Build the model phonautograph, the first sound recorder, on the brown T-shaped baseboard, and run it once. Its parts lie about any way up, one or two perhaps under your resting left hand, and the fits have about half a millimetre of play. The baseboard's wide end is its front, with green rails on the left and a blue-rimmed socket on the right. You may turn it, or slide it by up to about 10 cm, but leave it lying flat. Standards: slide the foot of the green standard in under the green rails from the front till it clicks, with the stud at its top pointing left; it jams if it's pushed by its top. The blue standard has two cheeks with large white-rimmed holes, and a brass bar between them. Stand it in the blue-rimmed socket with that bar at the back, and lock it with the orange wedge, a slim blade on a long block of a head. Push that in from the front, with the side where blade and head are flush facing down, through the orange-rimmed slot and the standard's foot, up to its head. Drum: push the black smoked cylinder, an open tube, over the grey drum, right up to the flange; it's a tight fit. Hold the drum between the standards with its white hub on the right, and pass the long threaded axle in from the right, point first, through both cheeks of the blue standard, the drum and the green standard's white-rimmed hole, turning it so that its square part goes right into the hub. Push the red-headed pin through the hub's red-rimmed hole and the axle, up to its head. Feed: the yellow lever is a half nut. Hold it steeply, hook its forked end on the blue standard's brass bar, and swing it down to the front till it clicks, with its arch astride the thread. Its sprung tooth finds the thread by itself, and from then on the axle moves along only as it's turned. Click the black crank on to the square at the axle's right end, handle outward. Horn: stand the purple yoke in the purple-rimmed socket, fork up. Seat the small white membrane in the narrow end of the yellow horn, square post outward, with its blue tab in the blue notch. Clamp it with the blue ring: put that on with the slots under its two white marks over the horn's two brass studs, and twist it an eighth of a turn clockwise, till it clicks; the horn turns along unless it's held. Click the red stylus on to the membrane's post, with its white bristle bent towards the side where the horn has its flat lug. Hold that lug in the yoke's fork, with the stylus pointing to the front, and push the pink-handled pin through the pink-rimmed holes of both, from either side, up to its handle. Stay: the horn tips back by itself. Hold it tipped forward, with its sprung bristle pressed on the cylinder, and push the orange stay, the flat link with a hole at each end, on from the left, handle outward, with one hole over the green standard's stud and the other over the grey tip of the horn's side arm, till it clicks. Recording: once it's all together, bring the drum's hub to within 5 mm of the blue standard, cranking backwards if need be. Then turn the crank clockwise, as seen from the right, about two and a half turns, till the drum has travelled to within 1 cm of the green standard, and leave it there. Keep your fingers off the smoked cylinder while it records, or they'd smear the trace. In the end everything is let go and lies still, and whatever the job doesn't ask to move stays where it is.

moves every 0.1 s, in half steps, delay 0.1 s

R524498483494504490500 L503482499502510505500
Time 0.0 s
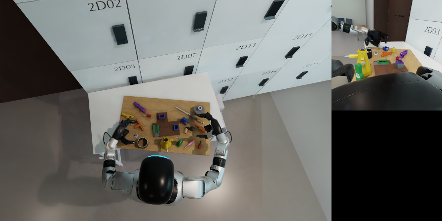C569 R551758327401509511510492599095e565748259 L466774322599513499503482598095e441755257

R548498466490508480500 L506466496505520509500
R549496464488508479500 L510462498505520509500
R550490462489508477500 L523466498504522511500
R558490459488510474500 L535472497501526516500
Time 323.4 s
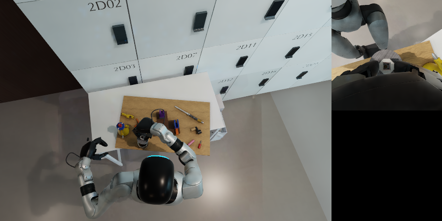C569 R477761312482587455406498535021e535745285 L432762296581557514485497599029e432737230

R493514492499496502490
R493516492
R494510495
R495506497
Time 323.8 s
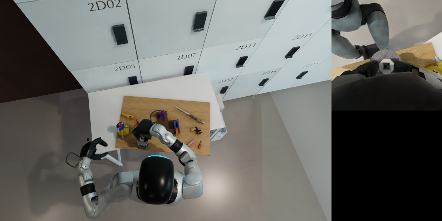C569 R477764311483587454406499533021e535746285 L432762296581557514485497599029e432737230

R495502497
R495500497
R495500497
R495498497
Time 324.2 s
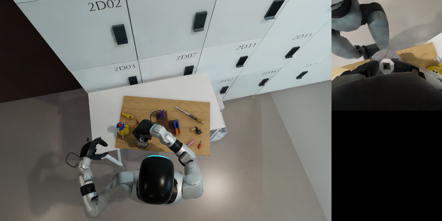C569 R477764311483587454406499533021e534746284 L432762296581557514485497599029e432737230

hold
hold
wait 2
R498500504498500504490
R497502505496502507490
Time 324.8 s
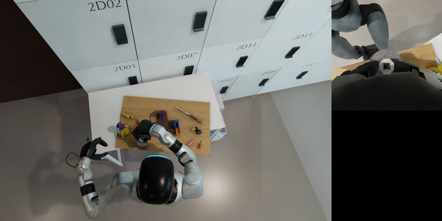C569 R476764310482587454406498533021e534747284 L432762296581557514485497599029e432737230

R498510504497502505490
R498514499
R497512496
R499510497
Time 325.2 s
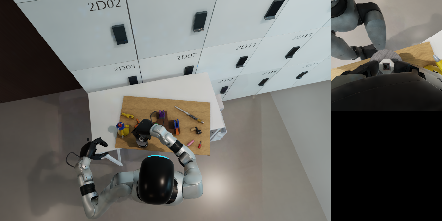C569 R476766311479586454406495535021e534747284 L432762296581557514485497599029e432737230

R499506497
R499504497
hold
R499504497
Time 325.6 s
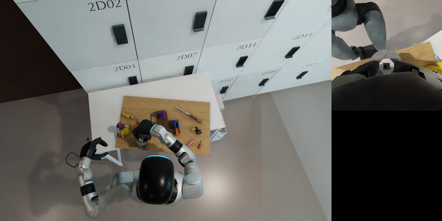C569 R476766311479586454406495535021e534747284 L432762296581557514485497599029e432737230

R499506497
R501508498
R500508500
R500508500
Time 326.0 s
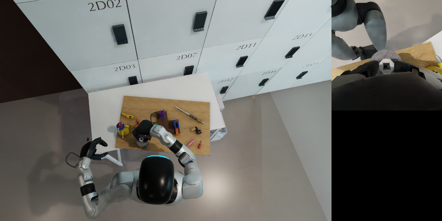C569 R476767311479586454406496534021e534747283 L432762296581557514485497599029e432737230

R500508500
R500506500
R500506500
R500510500
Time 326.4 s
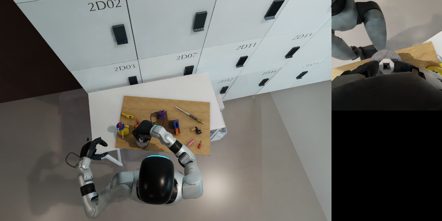C569 R476768311479586454406496534021e534748283 L432762296581557514485497599029e432737230

R500514500
R500514500
R500514500
R500516500
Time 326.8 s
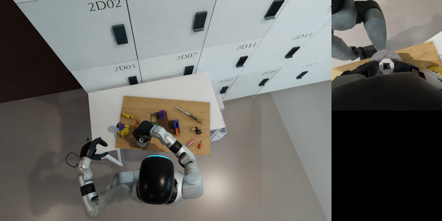C569 R476770311479586453406496534021e534748283 L432762296581557514485497599029e432737230

R500514500
R500514500
R500516500
R500514500
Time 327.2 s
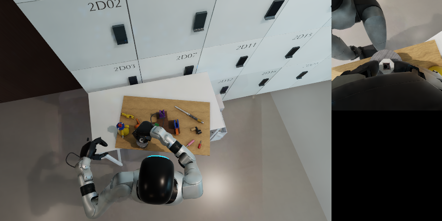C569 R476773311479586453406496534021e534748282 L432762296581557514485497599029e432737230

R499514502
R500516500
R500514500
R502516501
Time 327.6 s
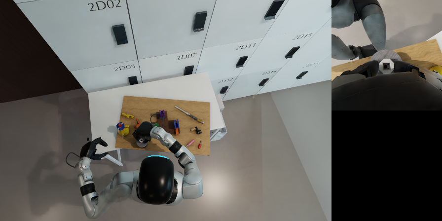C569 R475775311478586454406495534021e534748282 L432762296581557514485497599029e432737230

R502518501
R502516501
R503512499
R503510499
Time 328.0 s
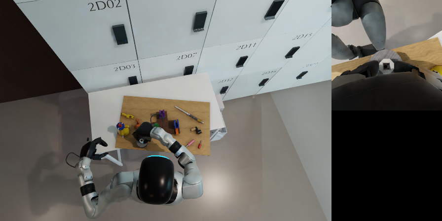C569 R475777311478586454406495534021e534749282 L432762296581557514485497599029e432737230

R503510499
R503512499
R500500500500500500490
R500500500
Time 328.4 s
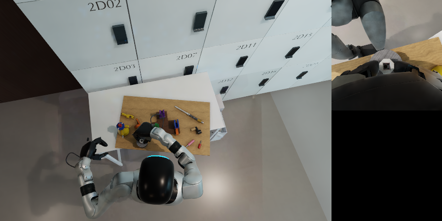C569 R475778311478586454406495534021e534749282 L432762296581557514485497599029e432737230

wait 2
R504504500499500497490
R507510499497502496490
R507510499
R508514497
R510516498498502495490
R510516498498502495490
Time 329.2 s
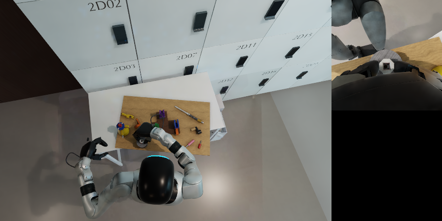C569 R475778311478586454406495535021e534749282 L432762296581557514485497599029e432737230

R510516498498500495490
R510516498
R510516498496502494490
R509516500496502494490
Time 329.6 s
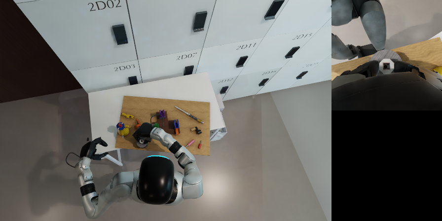C569 R475779311478586454406495534021e534749282 L432762296581557514485497599029e432737230

R511516501496504494490
R512516499496502494490
R512516499496504494490
R510516498495504496490
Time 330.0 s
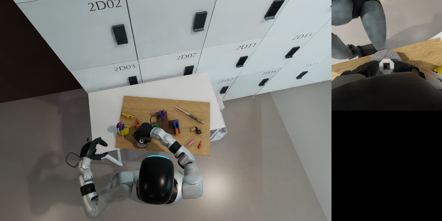C569 R475779311479586454406495533021e534749282 L432762296581557514485497599029e432737230

R512516499496504494490
R512516499496504494490
R512516499496504494490
R512516499495504496490
R512516499495504496490
R505508498498502499490
R499498497499500502490
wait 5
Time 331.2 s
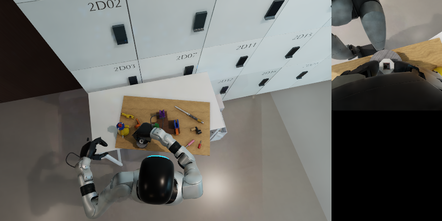C569 R475779311478586453406494534021e534749282 L432762296581557514485497599029e432737230

R502480501
R502460501
R497434501497500505490
R493418501495500511490
R495440502496500509490
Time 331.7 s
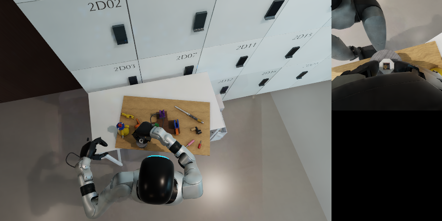C569 R475772310478585453406494533021e534748282 L432762296581557514485497599029e432737230

R505446503488506516490
R515442505480508523490
R525436512475512532490
R531442515473512533490
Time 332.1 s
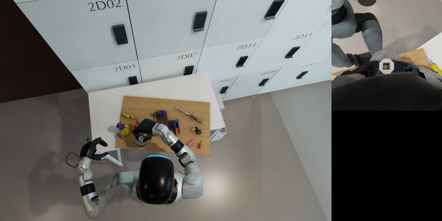C569 R476762311468578447408488537021e535748283 L432762296581557514485497599029e432737230

R537450516474514534490 L528494502496516503500
R539452517476514535490 L557490506494530504500
R543454521478514536490 L580486510496542503500
R545456522481514535490 L584486514503544499500
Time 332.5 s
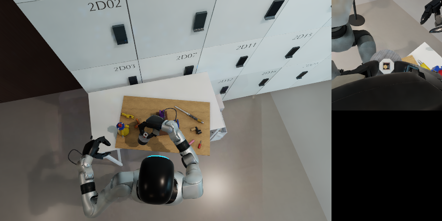C569 R483754314449561440415477548021e539749281 L437760297581558505495498600029e431736231

R531468515488508525490 L557492510503530499500
R535472515488510525490 L556492508504530500500
R544470519488512530490 L564488507509536500500
R557464524487514536490 L574482507513544502506
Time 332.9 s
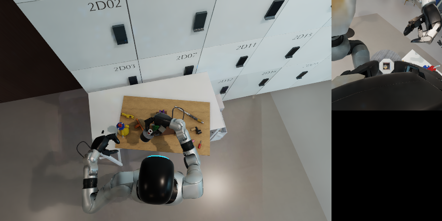C569 R489749317436546439424468556021e542750280 L448758299581558490516495599029e428737235

R561460525490516539490 L576484504514546503506
R562462524491516540490 L572484502515544505510
R563464522493518541490 L569484500515544505510
R564470520494518539490 L564484496517544506514
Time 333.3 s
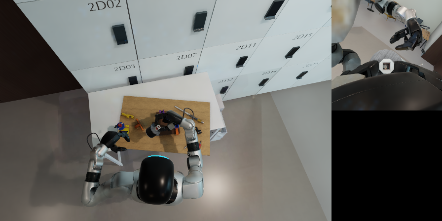C569 R499744321421526444439457566021e545751277 L460755301575562475541487590031e426738242

R563474517495518538490 L563486495519544507512
R548490506492516534490 L559486493521544508514
R531504495490514529490 L555486491520542510512
R514506494496508518490 L552488490521540512514
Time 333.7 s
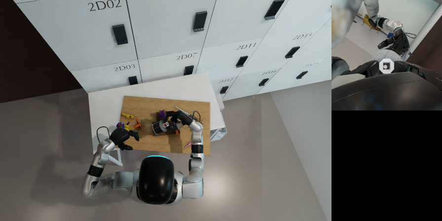C569 R509742323412506453456450575021e546753274 L470751301564569466563479575039e425738250

R504496497500502509490 L548490488521540512512
R500492500 L546492489522540513514
R498494499 L541494489522536513512
R498496499 L528498489515526510510
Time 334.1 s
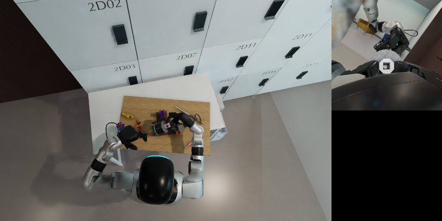C569 R510742323411500455461449577021e546754272 L478749300550578463579475555047e425738257

R498496499 L523498489513522509511
L521498493515522510510
L523496494517522511509
L516498494512516508507
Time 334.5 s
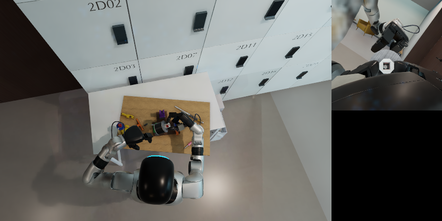C569 R510742323411499455461449577021e546754272 L482748299541584465587475542053e425738261

L514498494510516507510
L516498494513518509510
L518498495515520510509
L516498494513518509507
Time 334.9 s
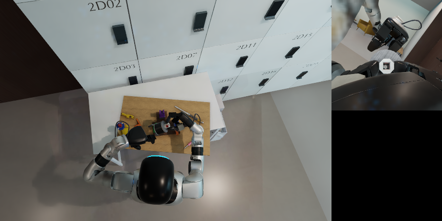C569 R510742322411500455461449577021e546754272 L484748298533589469592477531057e425737265

L509500495506510505506
L504500495503506504506
L503500499502502501505
L503500499500502500505
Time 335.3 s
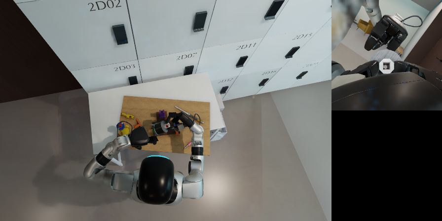C569 R510742322411500455461449577021e546754272 L485748298529591471594478526059e426737267

L503500499500502500505
L503498499500502500505
L502498501500502500505
L502500501500500500505
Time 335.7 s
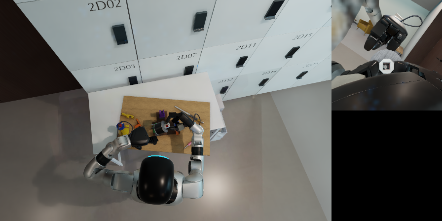C569 R510742322411500455461449577021e546754272 L485748298528591471594479525059e426737267

L510498498511512505509
L519498498521522512509
L522498495529530519511
L521500493528530520510
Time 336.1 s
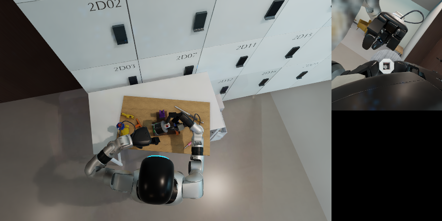C569 R510742322411500455461449577021e546754272 L488747298522595476597481515062e427737271

L519502494530528521509
L518504495531528519508
L515506496531528519507
L514504498531528522506
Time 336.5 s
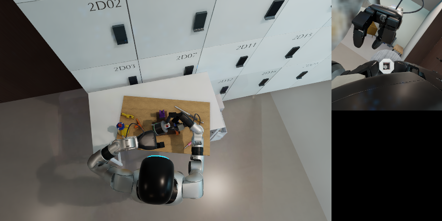C569 R510742322411500455461449577021e546754272 L491747297508599492600492495066e430736278

L513504502531526522506
L513504502532526520505
L509506504532524520505
L509504504534524521505
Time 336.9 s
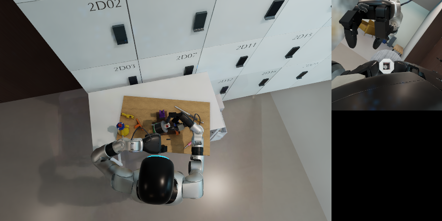C569 R510742322411500455461449577021e546754272 L493747297496599511597506478067e433734284

L508504506534524521505e527502527
L507504508534524521505e529502527
L508504511536522522505
L505504513535520524505
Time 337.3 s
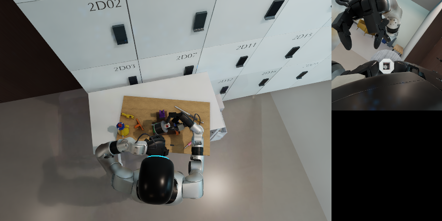C569 R510742322411500455461449577021e546754272 L495747298488594533591524467067e437734288

L506502514536522522505
L505502513536522522505
L506502516536520522505
L506502516536520522505
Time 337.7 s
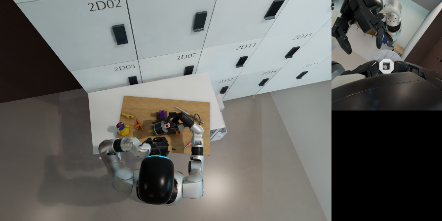C569 R510742322411500455461449577021e546754272 L496747301482582554582543462067e441732293

L506500519536520522505
L506500521538520523505e528500516
L506498523539518521505e529502514
L506498525539518521505
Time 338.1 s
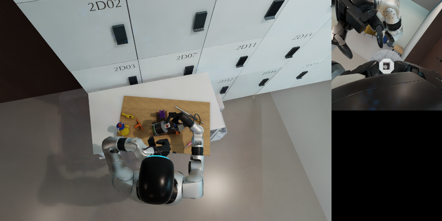C569 R510742322411500455461449577021e546754272 L497747303481566573571561463067e445731296

L505494527540516522505
L507496526540516522505
L511494528540514519505
L511494528536512518505
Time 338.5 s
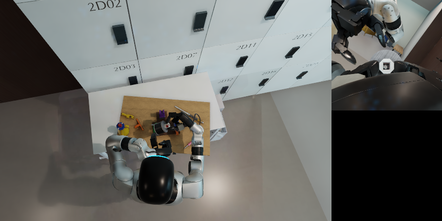C569 R510742322411500455461449577021e546754272 L499746307484545588558576472067e449730298

L509494522527508513505
L507496517522506509505e517512502
L510496516520504505505e516516499
L512494517521504503505
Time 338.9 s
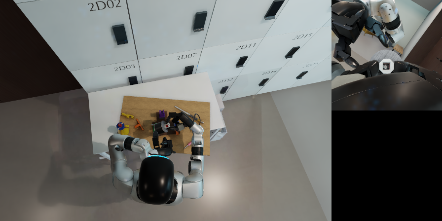C569 R510742322411500455461449577021e546754272 L500746310486530594551584481067e452730299

L511490519523502502505
L510492516519504503505
L508496511513502502505
L504498506506500501505
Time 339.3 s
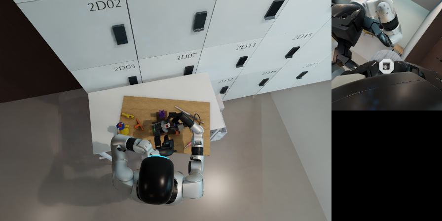C569 R510742322411500455461449577021e546754272 L502745312489519598549587489067e454732299

L503500504502500501505
L501500503500498500505
L501498503500498500505
L501498503501498498505
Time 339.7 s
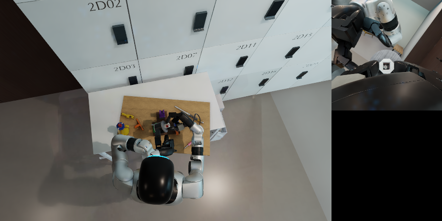C569 R510742322411500455461449577021e546754272 L502745312489517598548587490067e455732299

L502498501501500498505
L502498501501500498505
L502498501500500500505
L500498500500500500505
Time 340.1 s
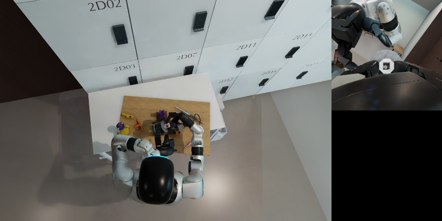C569 R510742322411500455461449577021e546754272 L503745313489517598548587490067e455732299

L500500500500500500505
L500500500500500500505
L500500500500500500505
L499502511498500499505
L498504521499500497505
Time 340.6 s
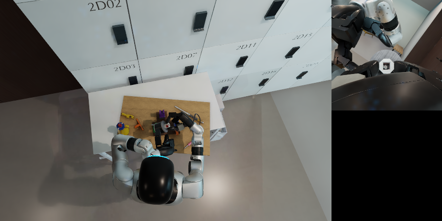C569 R510742322411500455461449577021e546754272 L503745313489518598548587490067e455732299

L494502530502500496505
L494500530504500497505
L494500526503500499505e480486499
L498498517503500499505e485480504
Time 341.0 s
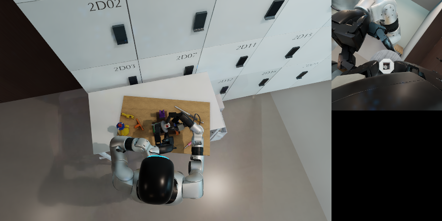C569 R510742322411500455461449577021e546754272 L502746316490519598550586488067e452734298

L497500514503500499505
L501504512499502497505
L497502519501500498505
L498502517501500498505
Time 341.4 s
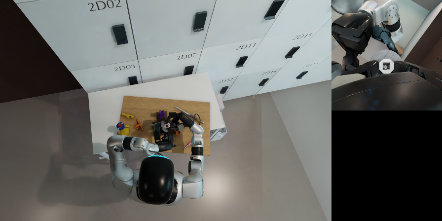C569 R510742322411500455461449577021e546754272 L502746319491519598550586488067e450731298

L498500513501498498505
L498500508501498498505
L498500504500498500505
L498498504502498501505e496492503
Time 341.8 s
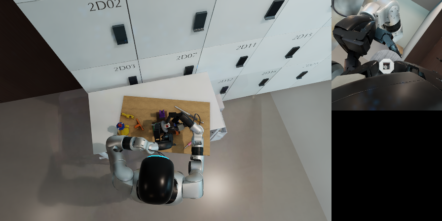C569 R510742322411500455461449577021e546754272 L502746320491519598551585488067e449731297

L498498504502498501505
L500500500500500500505
L500502500500500500505
L500500500500500500505
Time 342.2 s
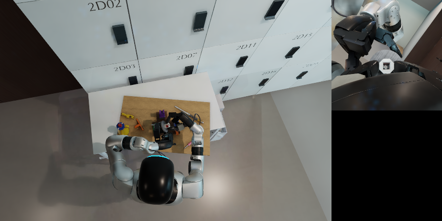C569 R510742322411500455461449577021e546754272 L502746321491518598551585489067e449730298

L500500500500500500505
L500500500500500500505
L500500500500500500460
L499500502500500500460
L500500500500500500460
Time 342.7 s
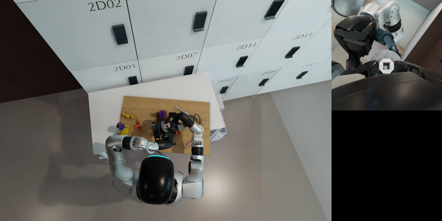C569 R510742322411500454461449577021e546754272 L501746321490518598551585489059e449730298

L501502498500502500460
L501500498500500500460
L501500498500500500460
hold
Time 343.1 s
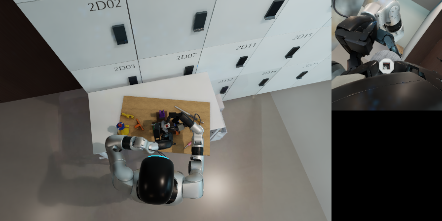C569 R510742322411500454461449577021e546754272 L501746321490518598551586490056e448730298

hold
hold
hold
R500498500502502501516
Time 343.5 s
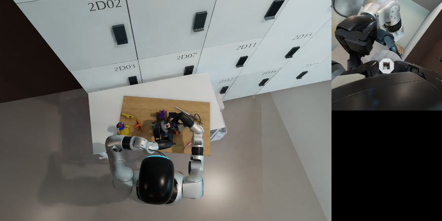C569 R510742322411500454461449577021e546754272 L501746321490518598551586490056e449730298

R500500500502502501516
R500500500502502501513
R498502499500500500509
R498502499498498499507
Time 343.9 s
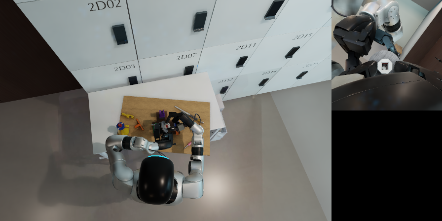C569 R510741323410500455462448577026e546754272 L501746321490518598551585489056e449730298

R499502497498498499506
R501502498498498499505
R500502500500500500505
R500502500500500500505
